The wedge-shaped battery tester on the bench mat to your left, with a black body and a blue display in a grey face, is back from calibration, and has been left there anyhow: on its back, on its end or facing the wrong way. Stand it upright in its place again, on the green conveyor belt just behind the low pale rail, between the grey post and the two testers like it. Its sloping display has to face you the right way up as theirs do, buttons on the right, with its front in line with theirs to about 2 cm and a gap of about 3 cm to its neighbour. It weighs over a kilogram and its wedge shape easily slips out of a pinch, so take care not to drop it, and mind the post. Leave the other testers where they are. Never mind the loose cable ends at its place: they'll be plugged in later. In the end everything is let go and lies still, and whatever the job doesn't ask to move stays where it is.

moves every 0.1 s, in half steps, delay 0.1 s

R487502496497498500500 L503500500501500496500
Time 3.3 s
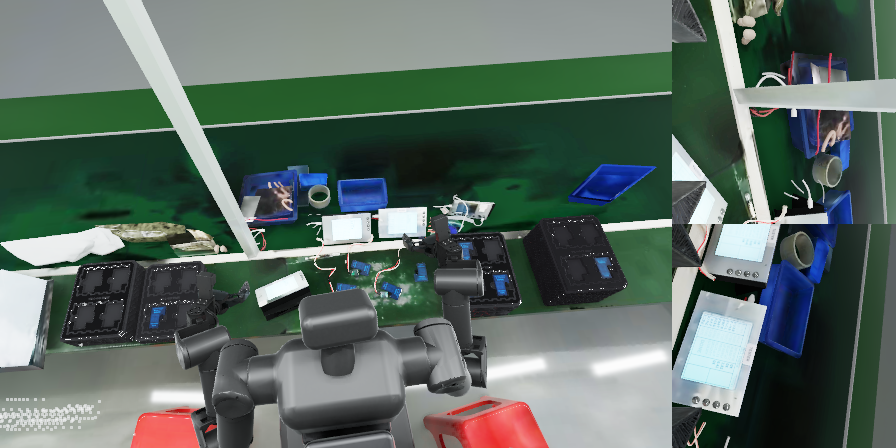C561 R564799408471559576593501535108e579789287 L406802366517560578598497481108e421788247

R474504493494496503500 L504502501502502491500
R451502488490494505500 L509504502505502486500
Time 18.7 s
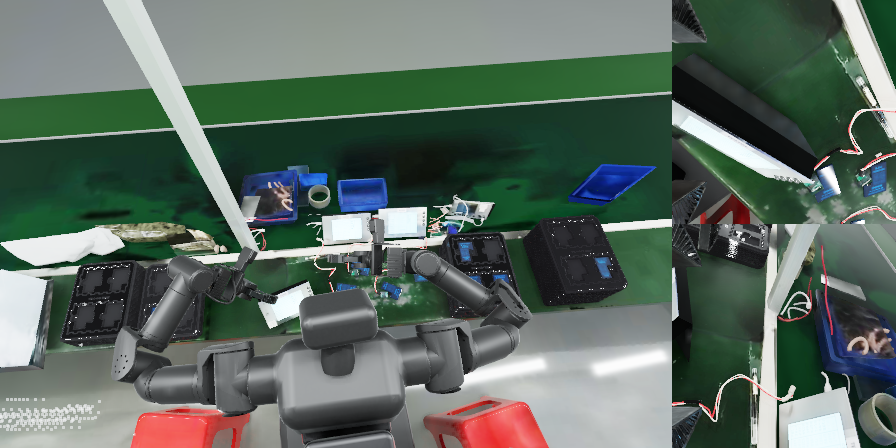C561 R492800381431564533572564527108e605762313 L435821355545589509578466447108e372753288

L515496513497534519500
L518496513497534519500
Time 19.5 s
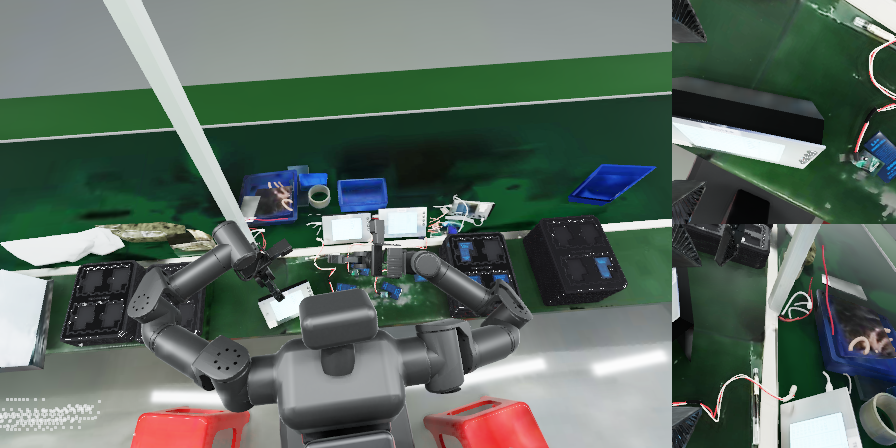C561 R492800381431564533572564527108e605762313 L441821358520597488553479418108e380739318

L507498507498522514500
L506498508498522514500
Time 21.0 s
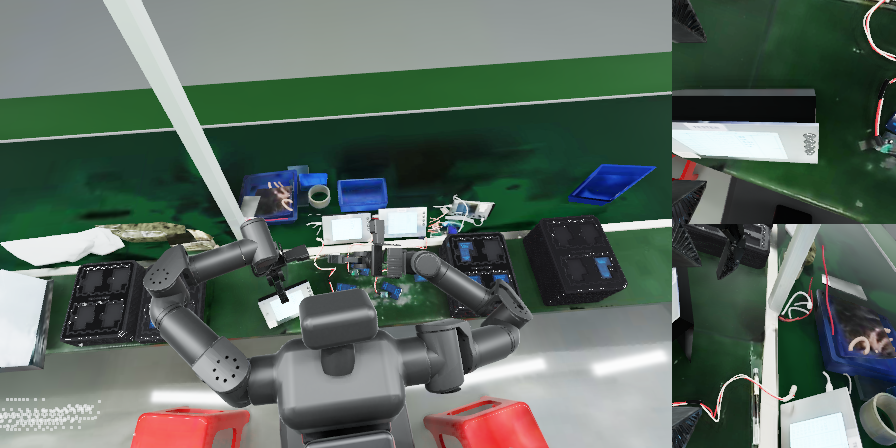C561 R492800381431564533572564527108e605762313 L445825357506599485538484409108e387732329

L504542484
L504558493
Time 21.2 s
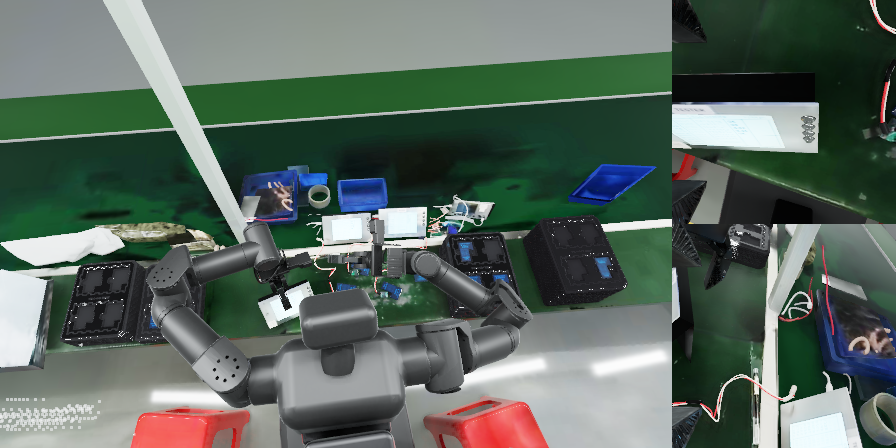C561 R492800381431564533572564527108e605762313 L446829354507598484538483409108e388733329

L505560483
L505560483e513516506
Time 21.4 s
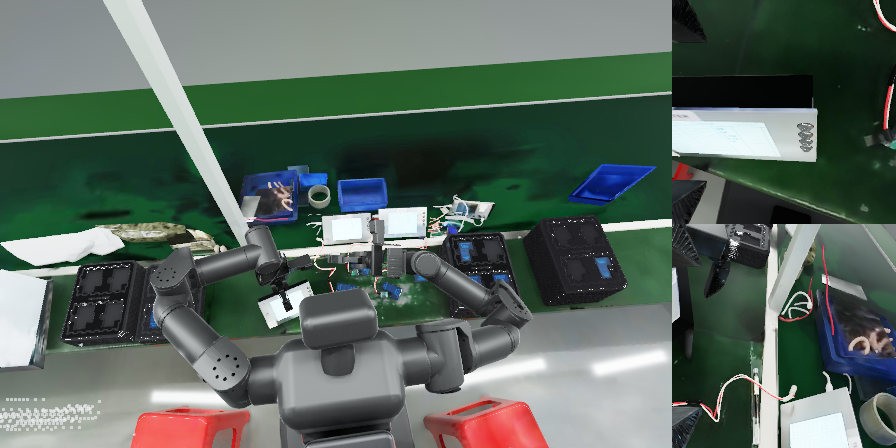C561 R492800381431564533572564527108e605762313 L447835354507599484538483409108e389735329

L505562488e515514508
L499544489
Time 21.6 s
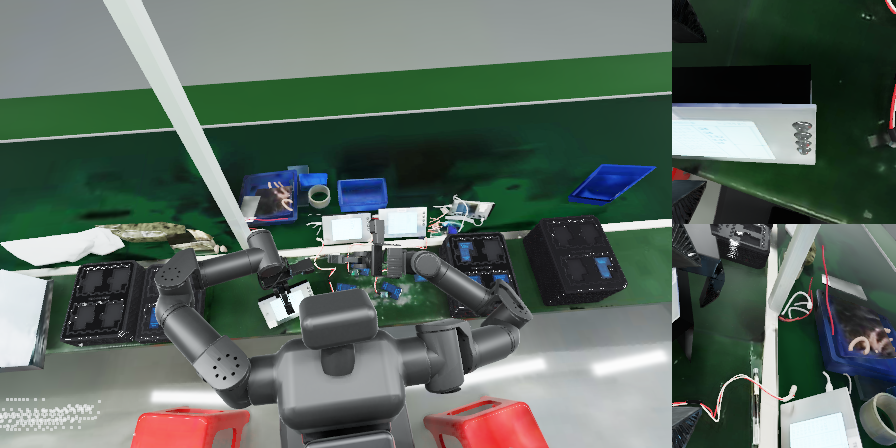C561 R492800381431564533572564527108e605762313 L447841353507599484538483409108e390737330

L500534492
L503534494
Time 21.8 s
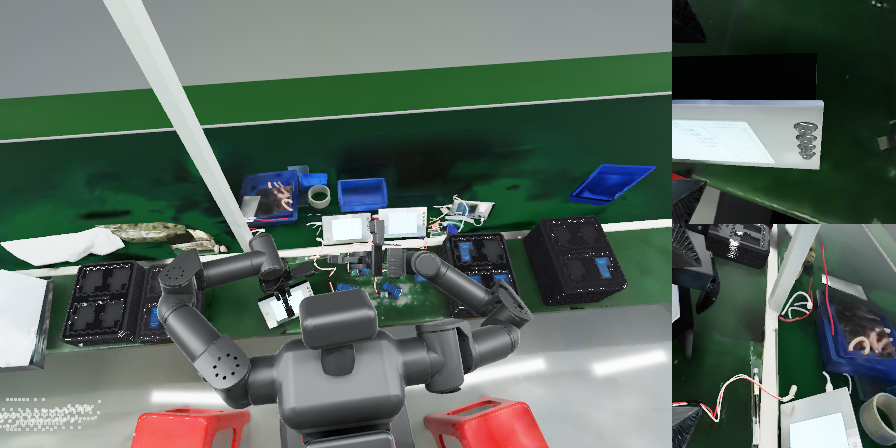C561 R492800381431564533572564527108e605762313 L447845352507598484538483409108e391738330

L502532491
L501524493
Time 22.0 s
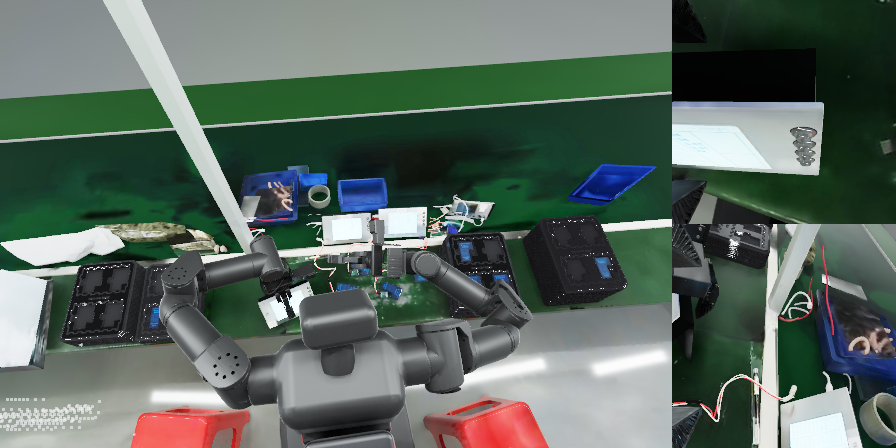C561 R492800381431564533572564527108e605762313 L447848351507598484538483409108e391739330

L501514496e509496508
L501510496e508492510
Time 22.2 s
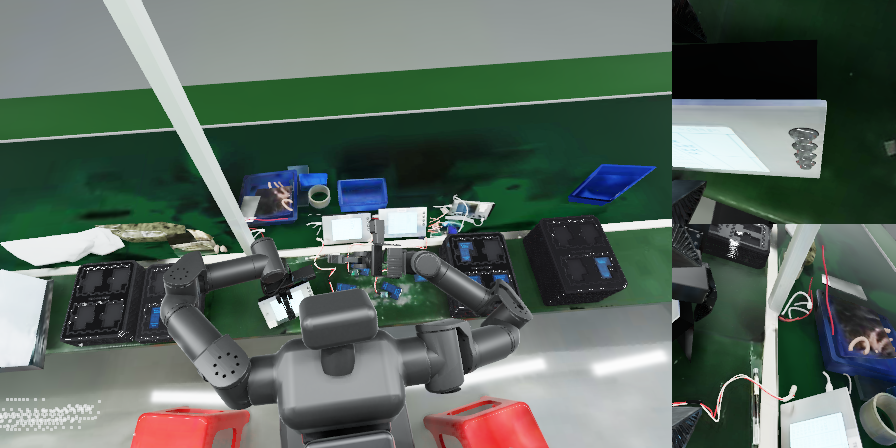C561 R492800381431564533572564527108e605762313 L448850351507598484538482409108e392740330

L499504501500502503460
L500504500499500501460
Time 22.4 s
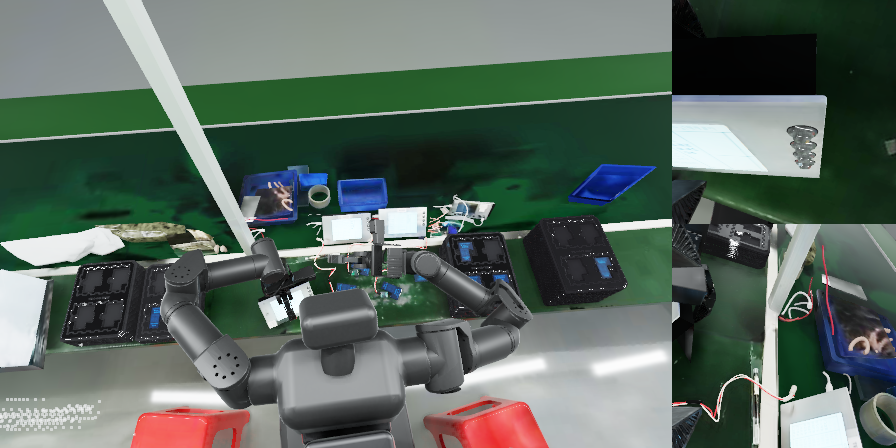C561 R492800381431564533572564527108e605762313 L448850351507598484538483409106e392739331

L500504497500500500460
L497504500501500501460
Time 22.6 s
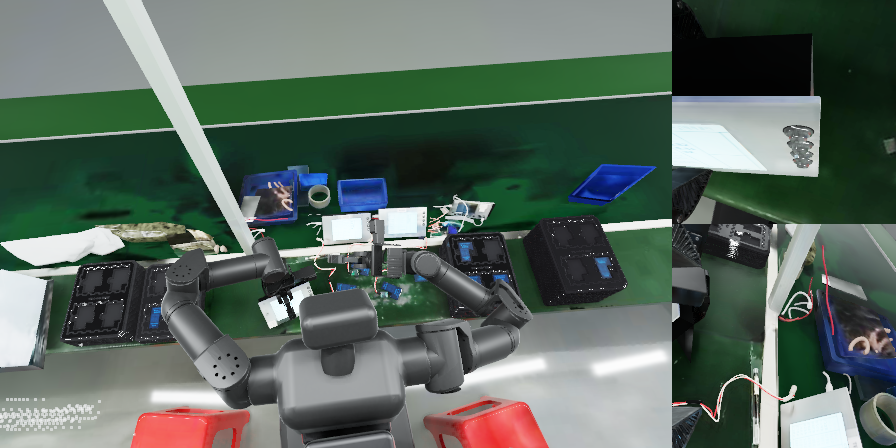C561 R492800381431564533572564527108e605762313 L448850351507598483537482409092e393739331

L497504500501500501460
L497504500500500500460
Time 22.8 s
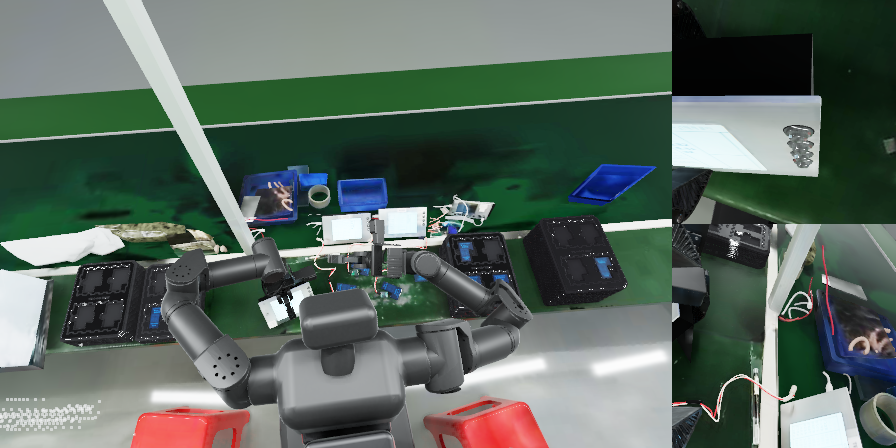C561 R492800381431564533572564527108e605762313 L448850351507598484537482409092e393739331

L497500500
L497494500
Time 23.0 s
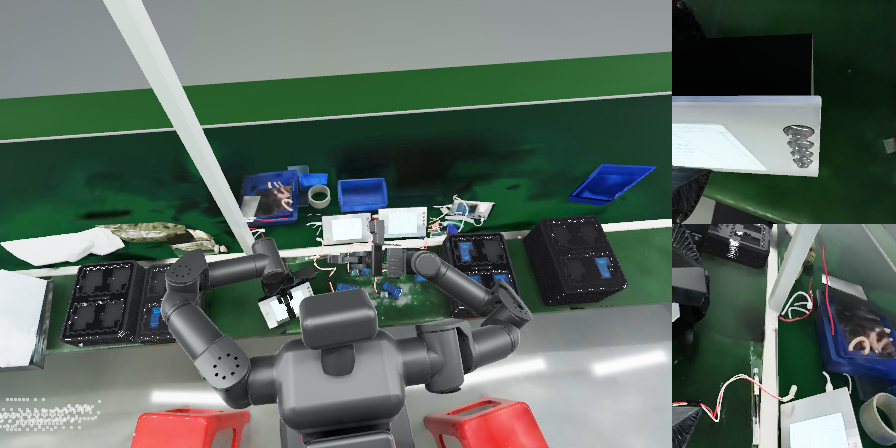C561 R492800381431564533572564527108e605762313 L448850351507598483537482409092e393739331

L497484500
L497472500
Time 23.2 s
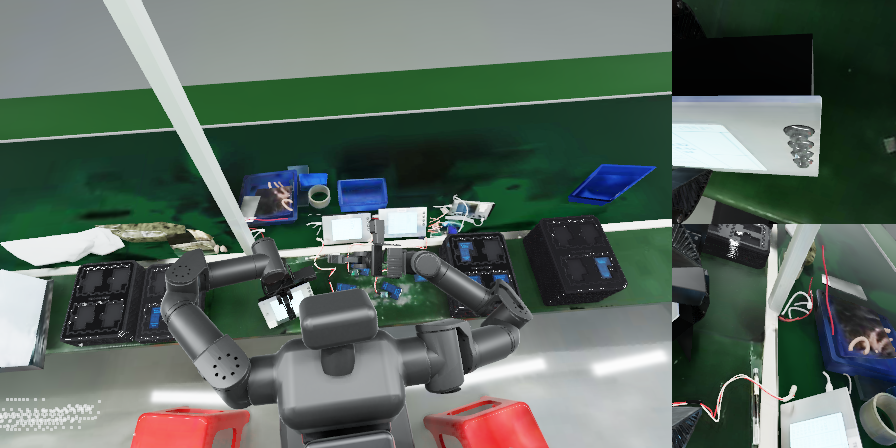C561 R492800381431564533572564527108e605762313 L448850350506598483537482409092e392739331

L503472506
L505476510
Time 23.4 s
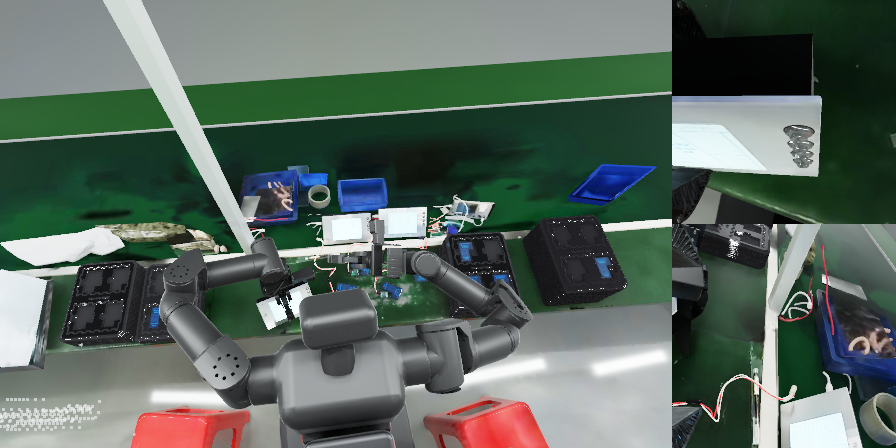C561 R492800381431564533572564527108e605762313 L447848349506598483537482409092e392738331

L503484508
L503490506e503486506
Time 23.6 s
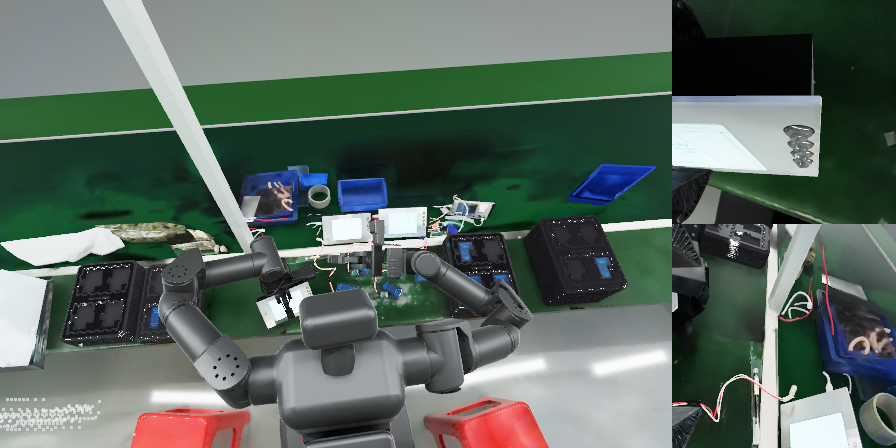C561 R492800381431564533572564527108e605762313 L447847350506598483537482409092e391737331

L505492507
L502494507
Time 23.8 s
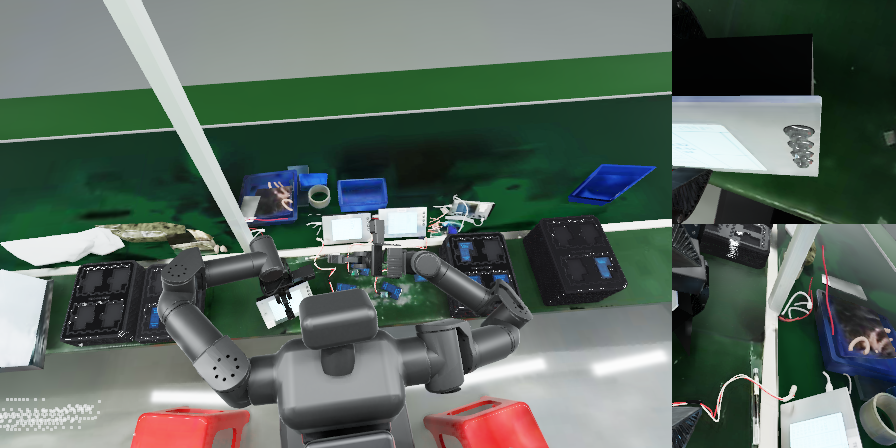C561 R492800381431564533572564527108e605762313 L447846350506598483538482409092e391736331

L505494507
L505496507
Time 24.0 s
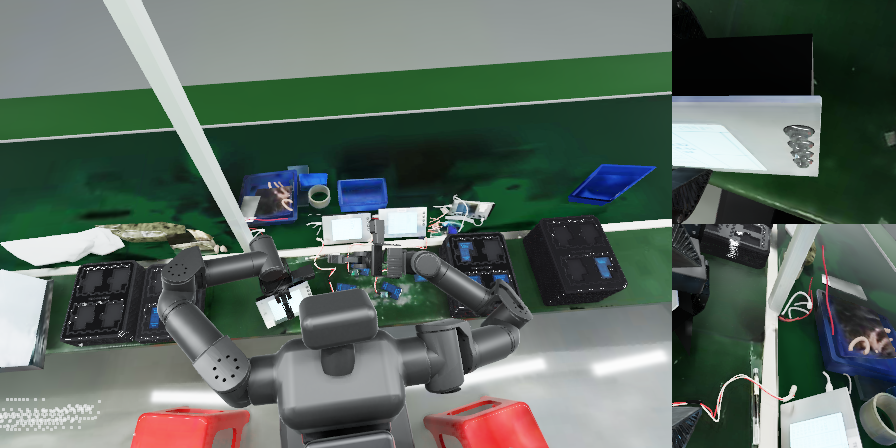C561 R492800381431564533572564527108e605762313 L447846350506598483538482409092e391736331

L504496504
L503498503
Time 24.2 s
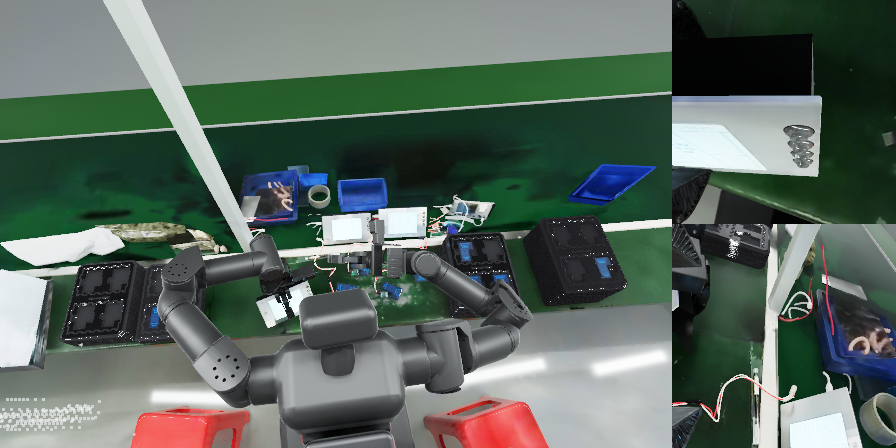C561 R492800381431564533572564527108e605762313 L447846350506598483538482409092e391735331

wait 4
L501496511501502501490
L500494521501504501490
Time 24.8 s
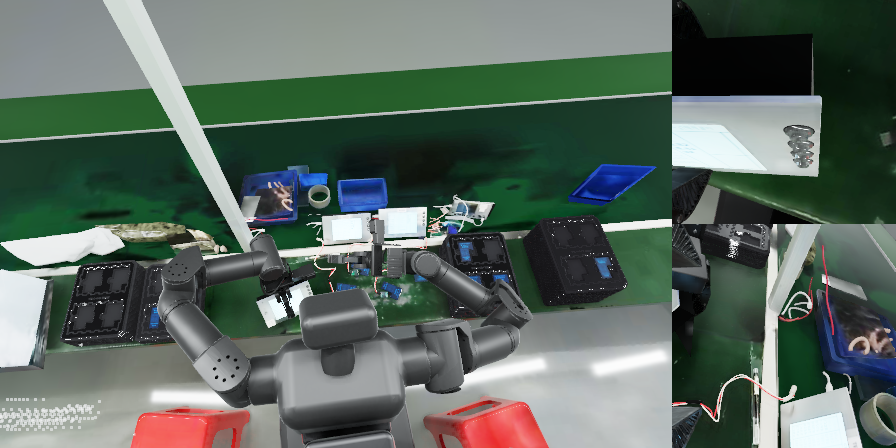C561 R492800381431564533572564527108e605762313 L448845351506598484537482409092e392735332

L499492545503510503490
L499492561506514503490
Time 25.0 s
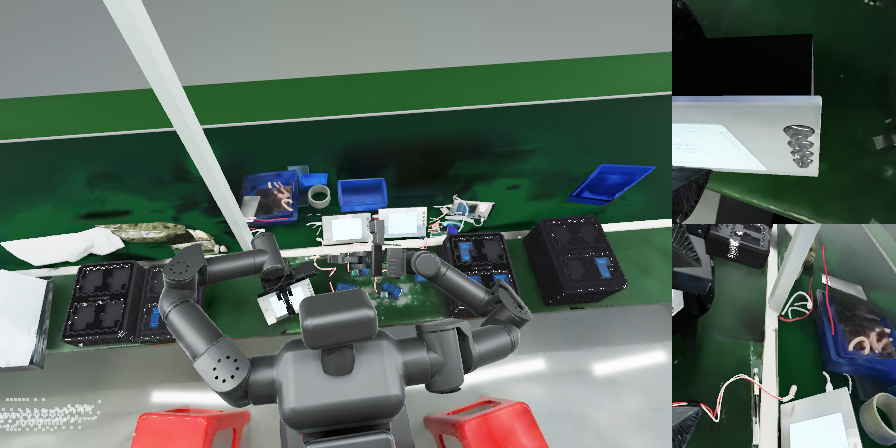C561 R492800381431564533572564527108e605762313 L448845353506599484535483408092e393734333

L501490574507518501490
L498490574506518503490
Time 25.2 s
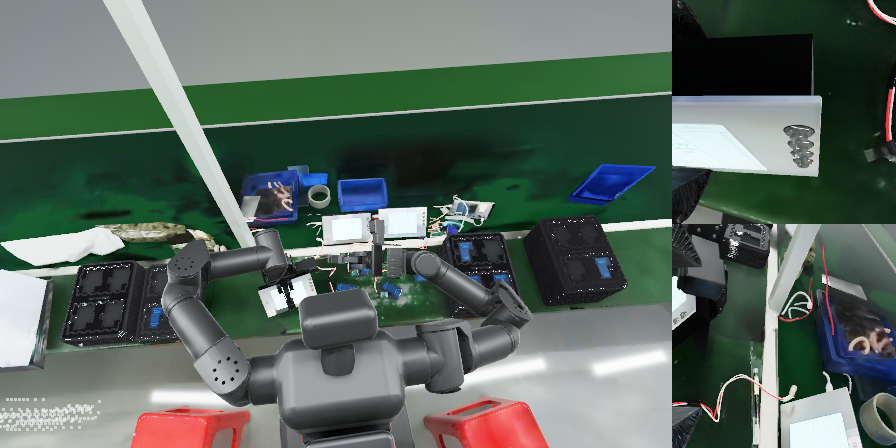C561 R492800381431564533572564527108e605762313 L449844360505599485530485406092e396732336

L494494560504512504490
L496494561504512504490
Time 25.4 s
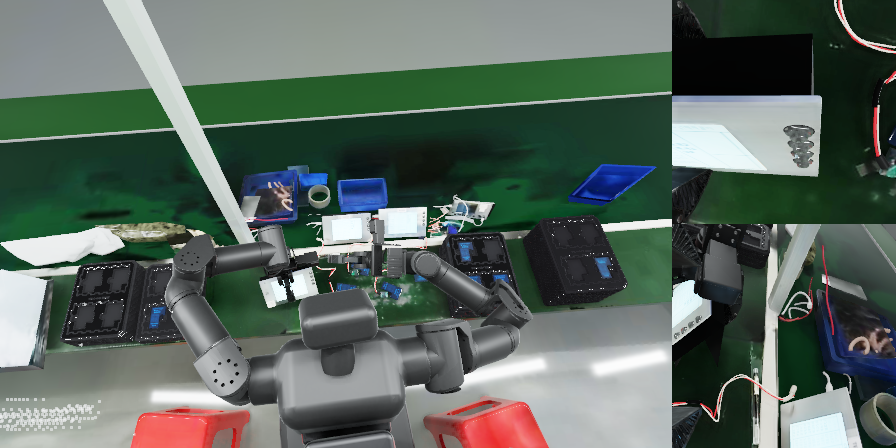C561 R492800381431564533572564527108e605762313 L449843367503599487524486404092e399729338

L497496565503516503490
L497494562506514503490
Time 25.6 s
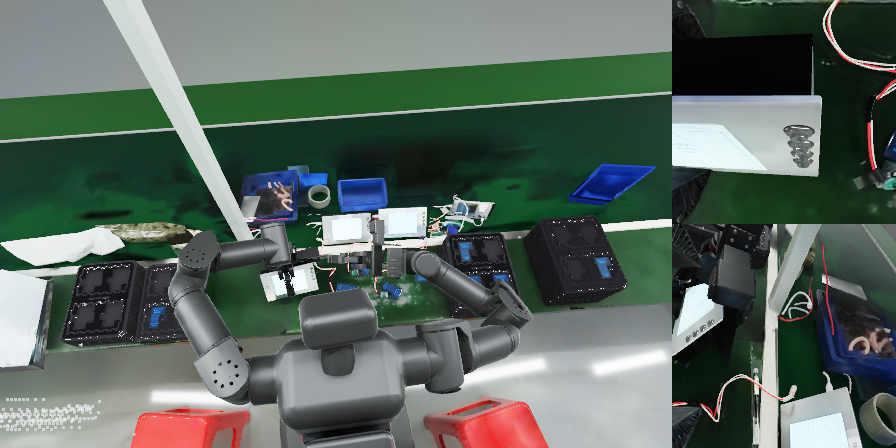C561 R492800381431564533572564527108e605762313 L449842372502599487519487403092e402728340

L493494564506510503490e519500509
L493494567504512501490e520504510
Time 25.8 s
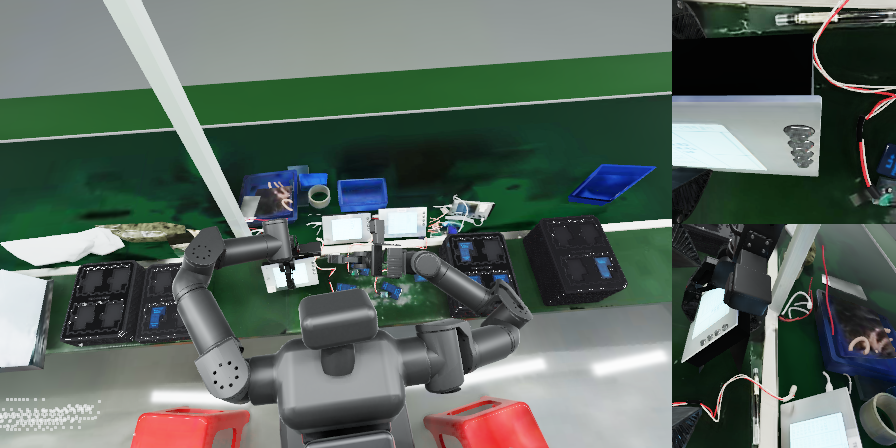C561 R492800381431564533572564527108e605762313 L449842379501599489515489402092e405727342

L499496561506510500490
L497498560506508503490
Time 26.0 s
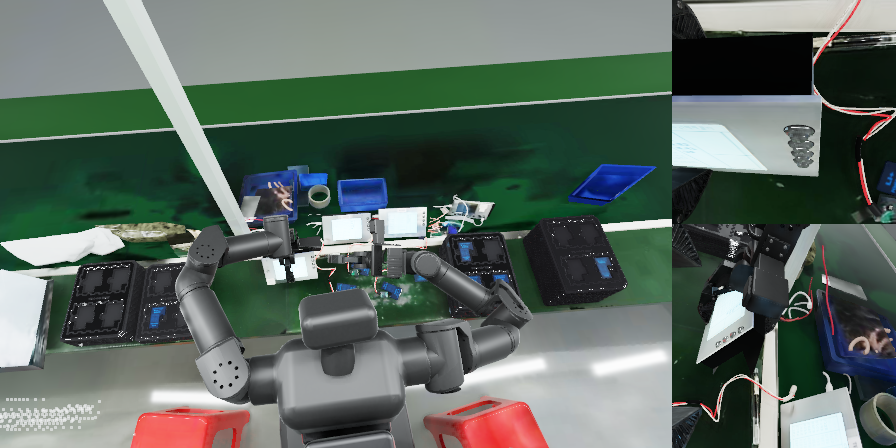C561 R492800381431564533572564527108e605762313 L449841385501600490510490401092e407727342

L492498568507506504490
L490498564509504502490
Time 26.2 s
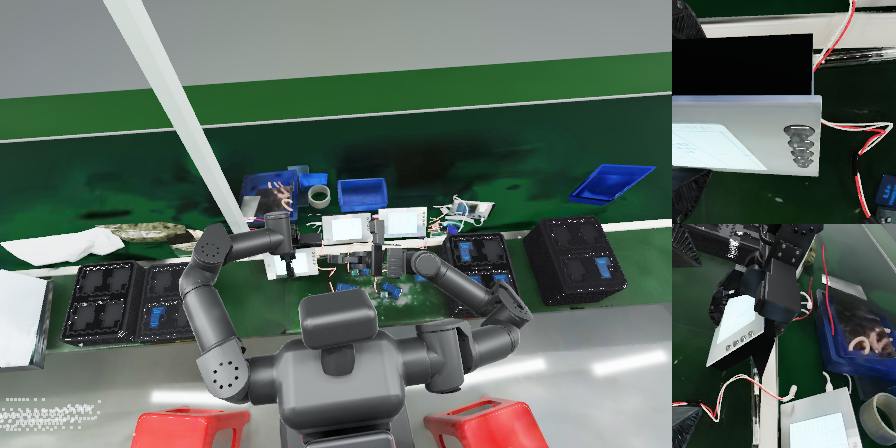C561 R492800381431564533572564527108e605762313 L450841391500600492507492401092e409727344

L490500561507500501490
L489502566506500503490
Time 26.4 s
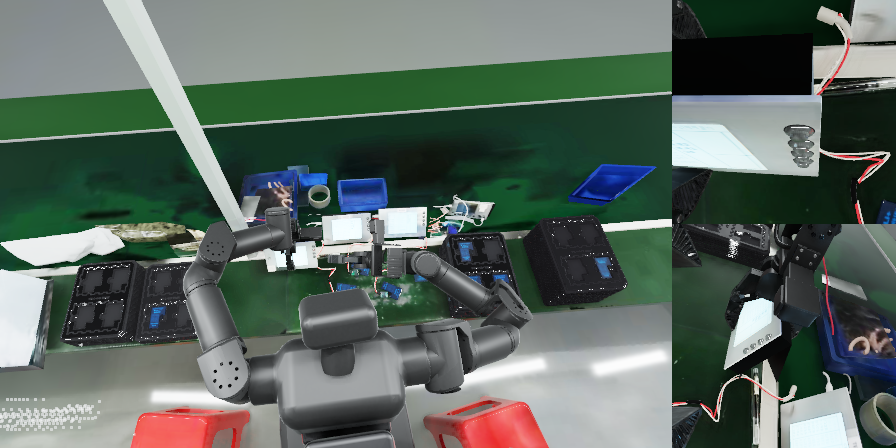C561 R492800381431564533572564527108e605762313 L450840397500600495506495400092e412728345

L490500561507500501490
L487500561507498501490e521528503
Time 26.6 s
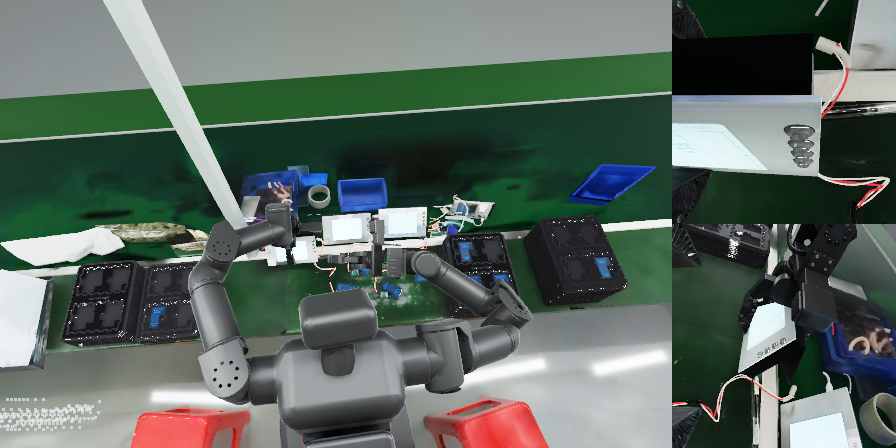C561 R492800381431564533572564527108e605762313 L449840404500600497506497400092e415729346

L488504567507498501490e530536503
L493502558507498501490
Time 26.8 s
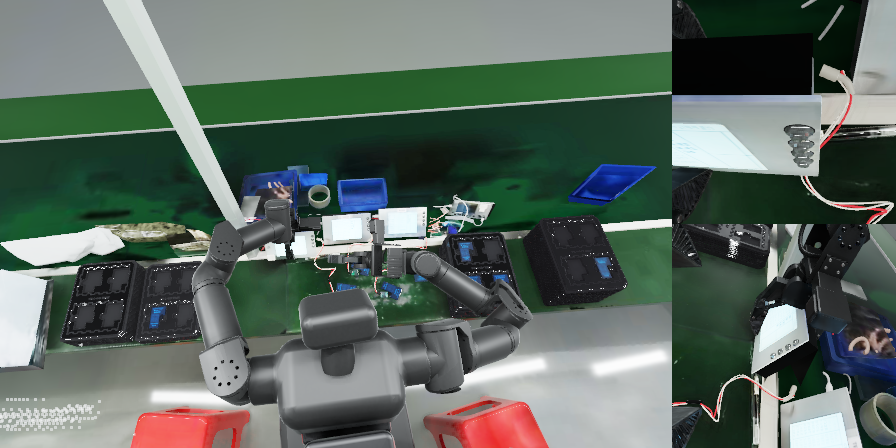C561 R492800381431564533572564527108e605762313 L448840410500600499506499400092e417732346

L495510547506498503490
L493514543506500503490
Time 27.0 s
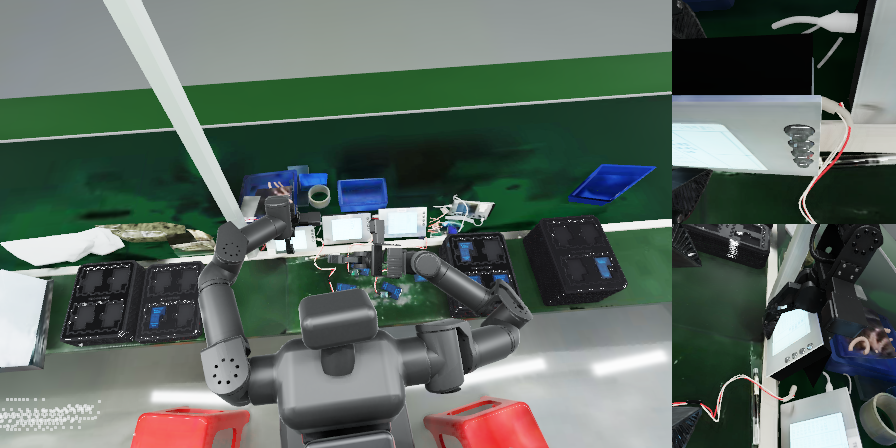C561 R492800381431564533572564527108e605762313 L448841415500600501506501400092e421734346

L492514533
L491518519
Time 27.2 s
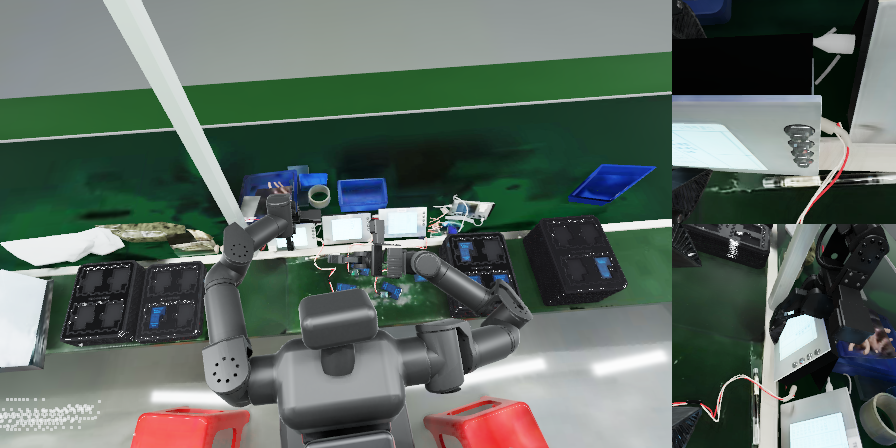C561 R492800381431564533572564527108e605762313 L448842419500600502506502400092e425737347

L492524512
L493524507e514532494
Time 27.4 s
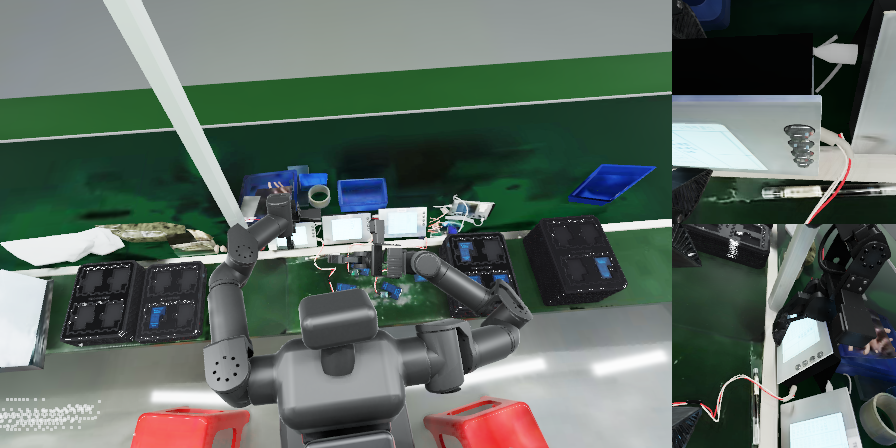C561 R492800381431564533572564527108e605762313 L448844421500600503506503400092e427739347

L493516505e505524494
L496514502
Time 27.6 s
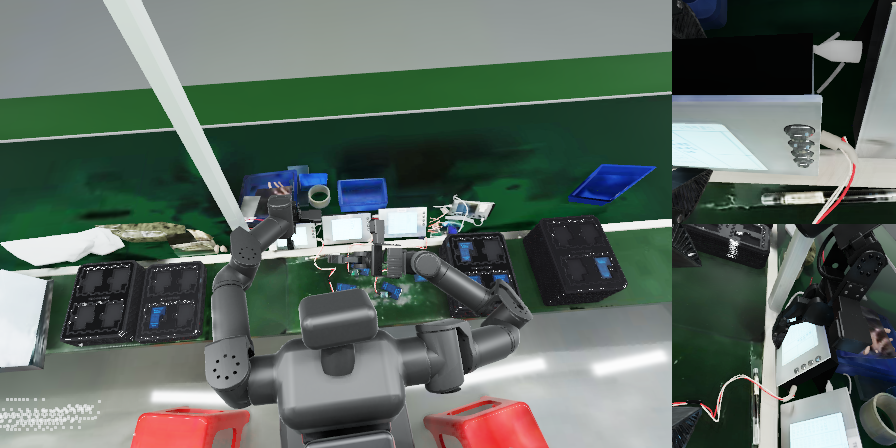C561 R492800381431564533572564527108e605762313 L448846421499600503506503400091e429742346

L497512503
L494512503
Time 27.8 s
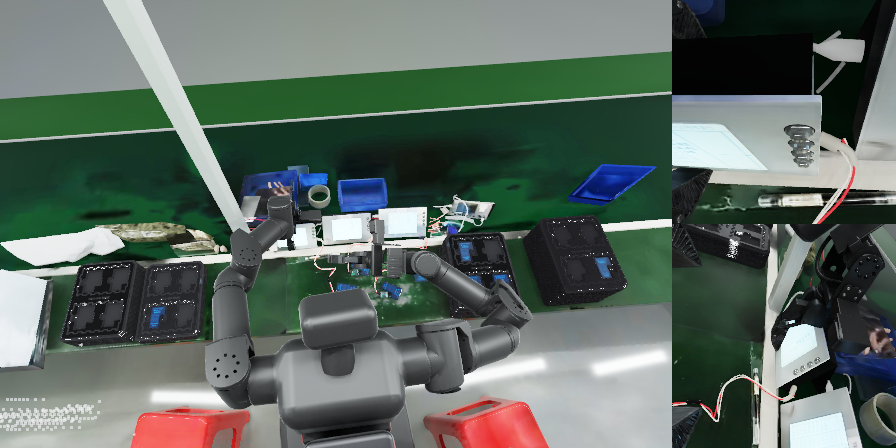C561 R492800381431564533572564527108e605762313 L448847421500600503506503400091e430743346

L494512503
L492510503
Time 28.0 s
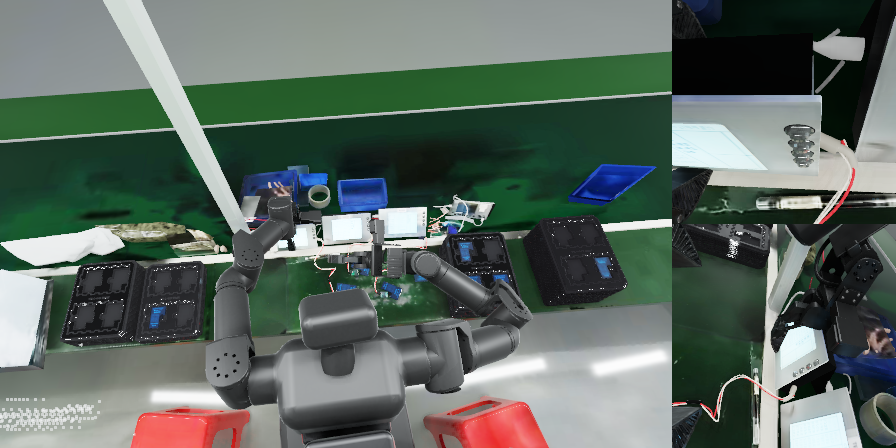C561 R492800381431564533572564527108e605762313 L448848421500600503506503400091e431744345

L493508502
L493508502
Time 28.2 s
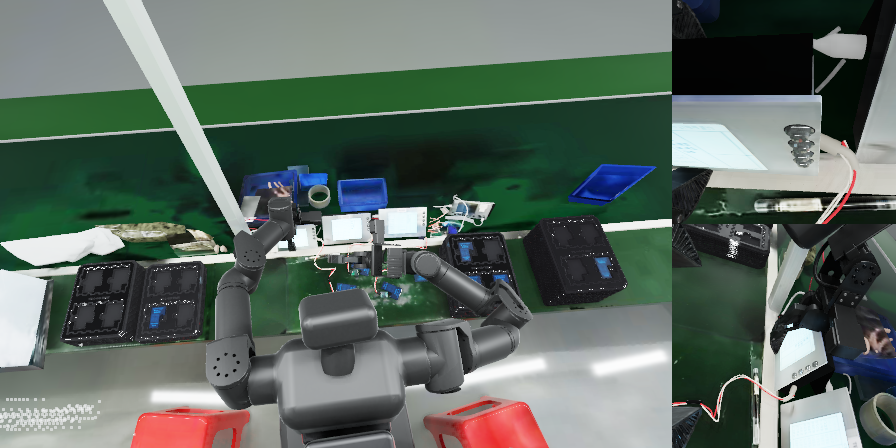C561 R492800381431564533572564527108e605762313 L448849421500600503506503400091e432745345

L493506502
L492506500
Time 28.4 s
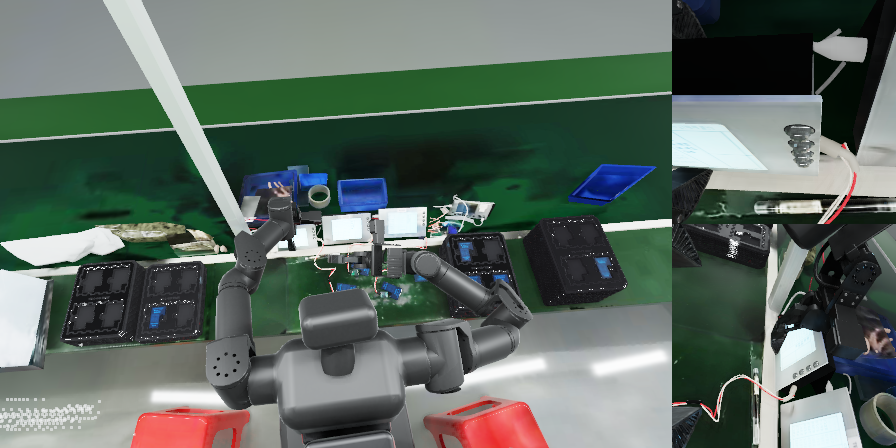C561 R492800381431564533572564527108e605762313 L448849422500600503506503400092e432745345

L493506499
L493506499
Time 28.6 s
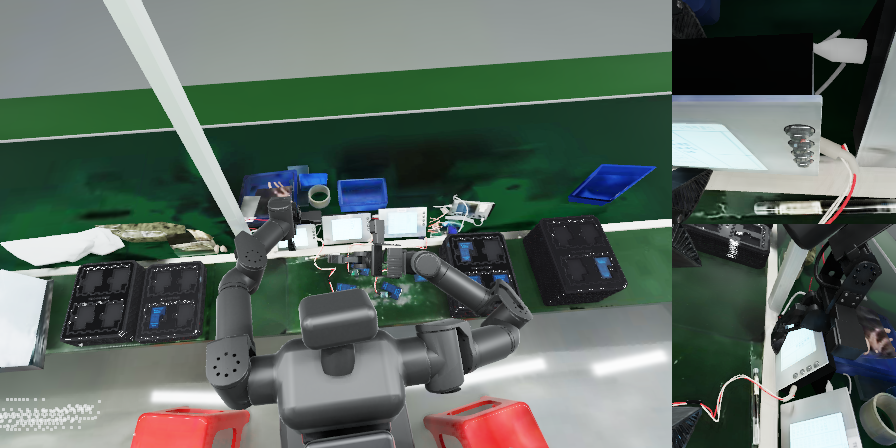C561 R492800381431564533572564527108e605762313 L448849422500600503506503400092e433745345

L493506499
L493506499e491506498
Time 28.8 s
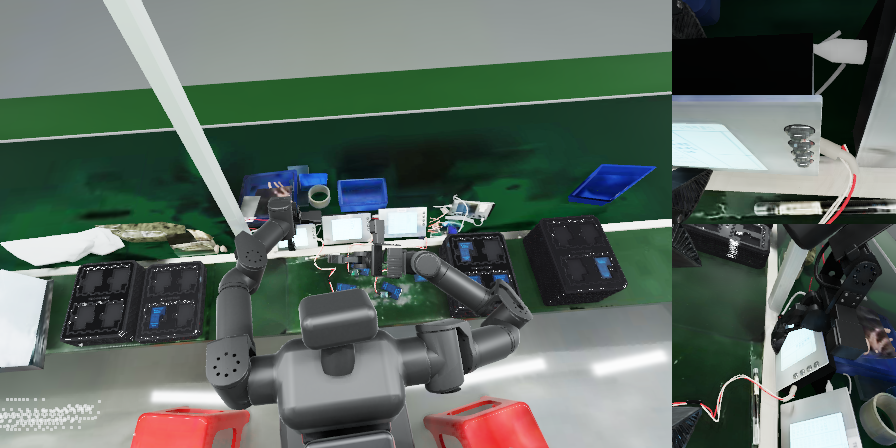C561 R492800381431564533572564527108e605762313 L448849422500600503506503400092e433745345

L493506499e490506496
L494506495
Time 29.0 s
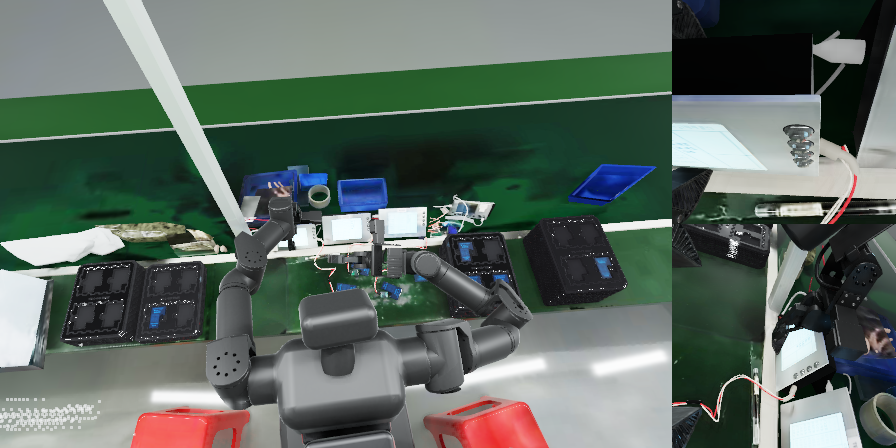C561 R492800381431564533572564527108e605762313 L448849422499600504506504400092e433746345

L494506495
L494506495
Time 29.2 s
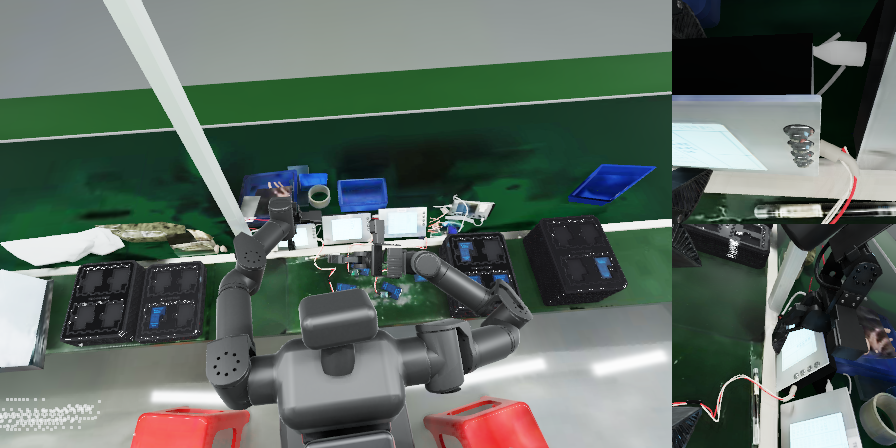C561 R492800381431564533572564527108e605762313 L448849422499600504506504400092e433746345

L494504495
L494504495
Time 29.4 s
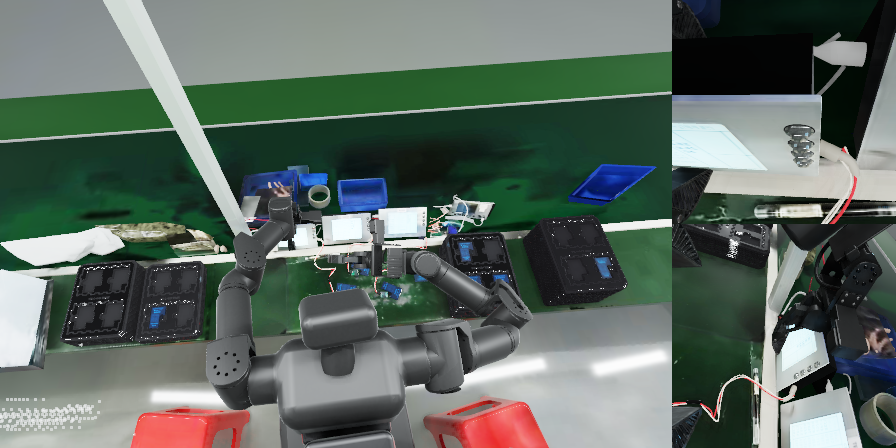C561 R492800381431564533572564527108e605762313 L448849422499600504506504400092e432746345

L494506495
L496504496
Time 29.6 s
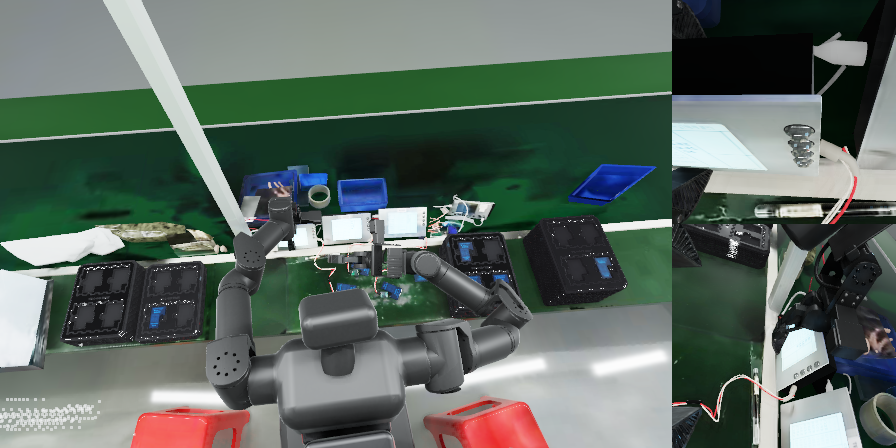C561 R492800381431564533572564527108e605762313 L448849422499600504506504400092e432746345

L496504496
L497504497
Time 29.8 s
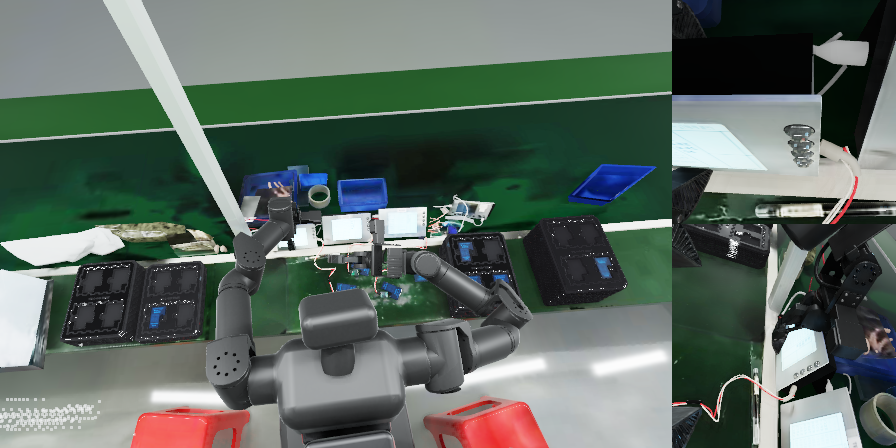C561 R492800381431564533572564527108e605762313 L448849422499600504506504400092e432746345

L497504497
L497504497
L498504496
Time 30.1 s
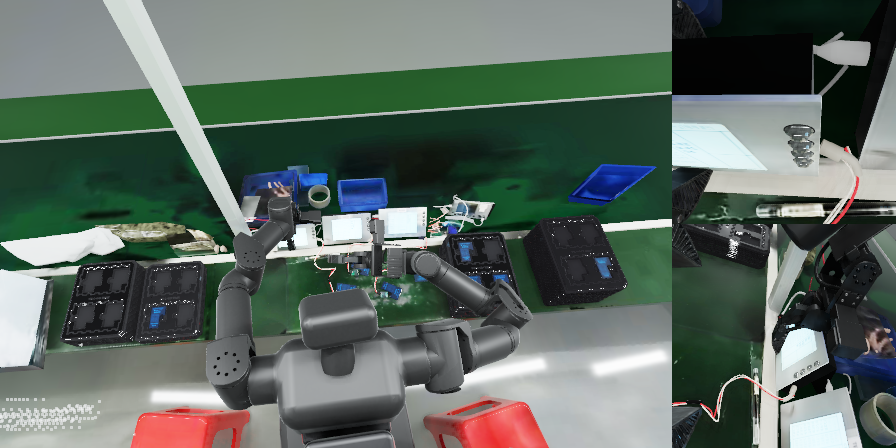C561 R492800381431564533572564527108e605762313 L448849422499600503506503400092e432746345

L500504497
L499504499
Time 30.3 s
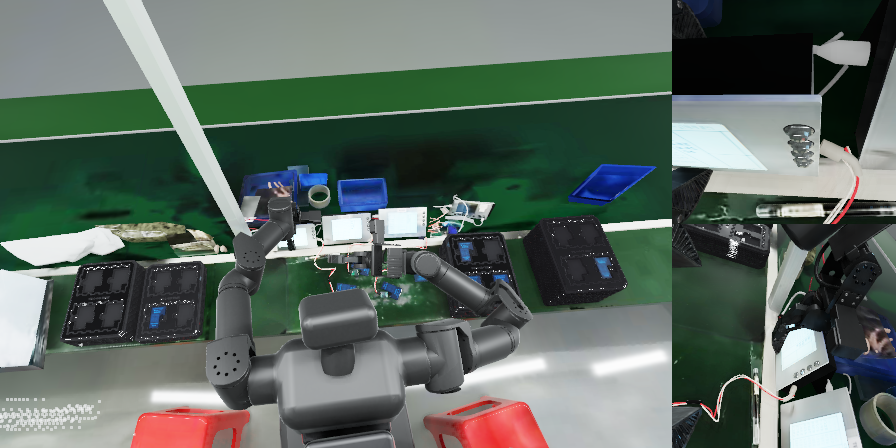C561 R492800381431564533572564527108e605762313 L448849422499600504506504400092e432746345

L499504499
L500504497
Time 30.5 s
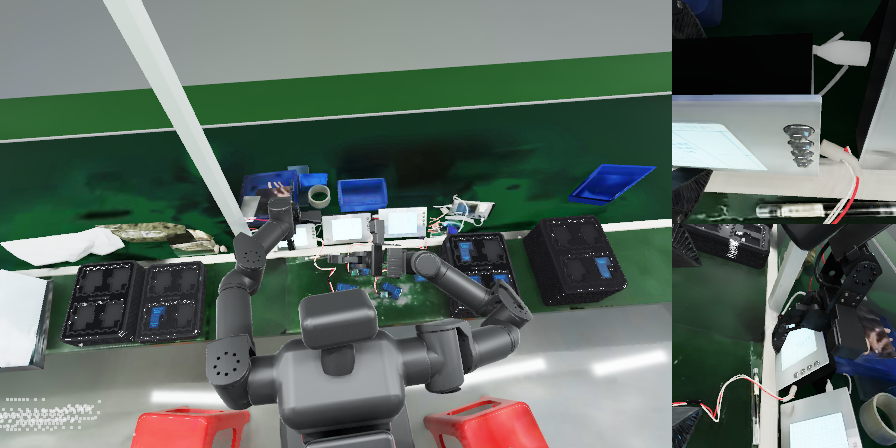C561 R492800381431564533572564527108e605762313 L448849422499600503506503400092e433746345

L500504497
L500504497
